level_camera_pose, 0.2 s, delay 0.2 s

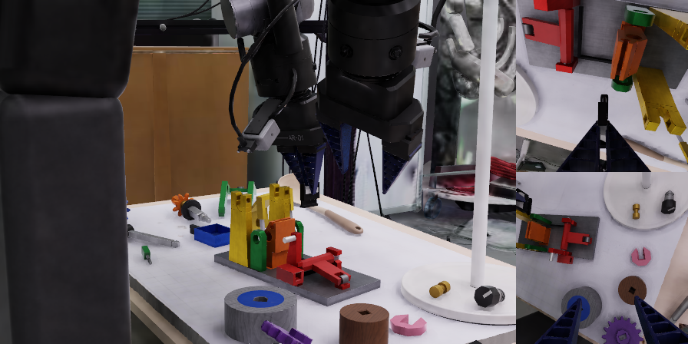R 124 181 843, 9 84 53, 76 28 -58, 55. L 78 260 1108, 19 98 7, -76 10 64, 8. Camera 385, 0 21 98, 100 0 0
R531545461509584553576528442055 L520565527519598507424510564008

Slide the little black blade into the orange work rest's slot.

R531545461509584553576528442056 L520566529519597515432502573000
